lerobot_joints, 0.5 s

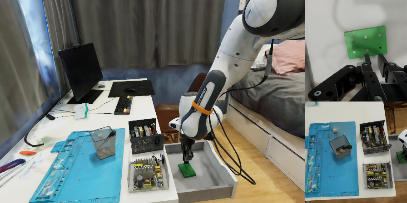R joints -6 39 7 -125 -17 165 -52, 527 43 -64, 0 0 -100, -93 36 0, 15. Camera -1 456 535, 83 -38 -40, -43 -90 -2
{"j1.pos": -5.5, "j2.pos": 39.3, "j3.pos": 7.4, "j4.pos": -125.2, "j5.pos": -17.4, "j6.pos": 164.5, "j7.pos": -51.7, "grip.pos": 17}

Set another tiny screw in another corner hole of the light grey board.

{"j1.pos": -4.8, "j2.pos": 43.3, "j3.pos": 6.5, "j4.pos": -122.9, "j5.pos": -18.2, "j6.pos": 165.9, "j7.pos": -51.1, "grip.pos": 17}
